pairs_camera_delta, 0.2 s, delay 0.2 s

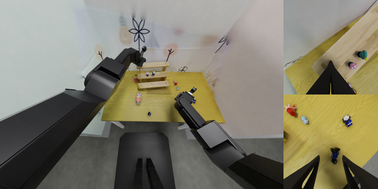R 318 55 622, 33 21 92, 67 63 -38, 59. L -1 -255 681, 31 7 95, 79 54 -30, 0. Base. Camera 642, 0 -50 -87

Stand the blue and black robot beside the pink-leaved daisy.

R: position x=+5 y=+12 z=+9 rotation rx=-0.9 ry=+1.5 rz=+4.3 grip=+1 | L: position x=-5 y=+15 z=+10 rotation rx=-1.9 ry=-0.6 rz=-0.2 | base forward=+0 left=+0 turn_left=+0.0
